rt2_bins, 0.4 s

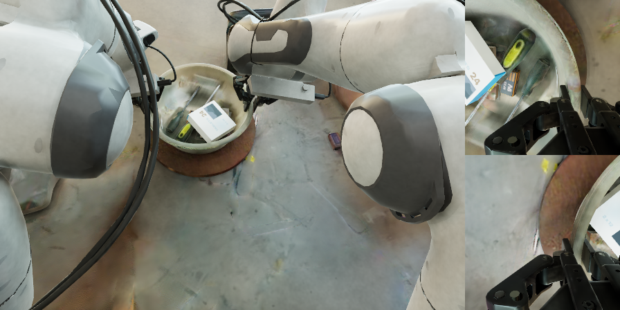R 604 -22 102, -3 21 -98, -13 97 21, 16. L 566 226 97, 3 -21 -98, -15 97 -21, 17. Camera -14 -1 859, 53 1 -85, 11 -99 6

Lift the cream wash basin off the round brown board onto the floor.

0 100 101 141 128 128 128 255 100 101 141 128 128 128 255
